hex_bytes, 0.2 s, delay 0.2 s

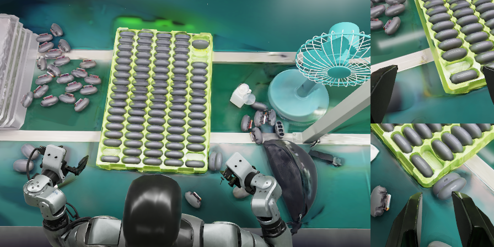R 138 935 184, -54 71 45, 68 5 73, 28. L -330 906 224, 28 59 76, 94 1 -35, 82. Camera 1083, 1 94 33, 100 -1 0

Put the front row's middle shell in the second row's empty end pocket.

89E79C96C95072E6EDABB800800800800800800000
